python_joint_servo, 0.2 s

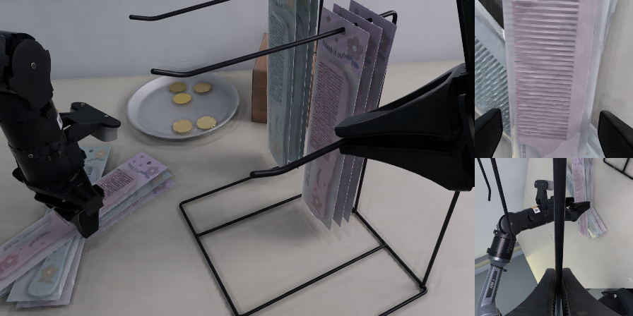R joints 7 51 -38 60 48 29, 197 -105 283, 43 78 -46, -43 -27 -86, 4. L joints -18 116 -72 -1 54 23, 343 202 32, -4 2 -100, -63 -78 1, 73. Camera 5 -34 450, 72 3 -69, 0 -100 -4
right.servo_j([0.125, 0.883, -0.663, 1.056, 0.838, 0.501])
right.gripper.move(0.004)
left.servo_j([-0.306, 2.017, -1.250, -0.009, 0.935, 0.408])
left.gripper.move(0.073)

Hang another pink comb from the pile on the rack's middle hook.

right.gripper.move(0.000)
left.servo_j([-0.316, 2.015, -1.242, 0.004, 0.924, 0.399])
left.gripper.move(0.068)
